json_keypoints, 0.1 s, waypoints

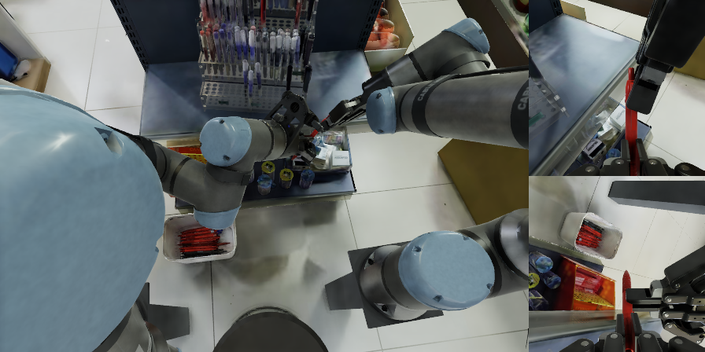R 353 -217 659, -4 74 -67, -35 61 71, 10. L 338 -174 633, 36 -60 -71, -86 -50 0, 9. Camera -21 -15 1250, 41 -6 -91, -15 -99 0
{"right": {"points": [357.6, -305.9, 738.4, 358.0, -225.6, 648.1, 347.6, -207.5, 669.0]}, "left": {"points": [295.5, -101.8, 718.9, 325.7, -181.7, 633.3, 350.7, -167.1, 633.4]}}

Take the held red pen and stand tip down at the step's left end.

{"right": {"points": [357.8, -306.2, 738.0, 356.5, -223.0, 651.0, 349.4, -210.7, 665.1]}, "left": {"points": [290.4, -94.6, 719.0, 313.9, -178.6, 633.7, 352.1, -156.4, 633.8]}}
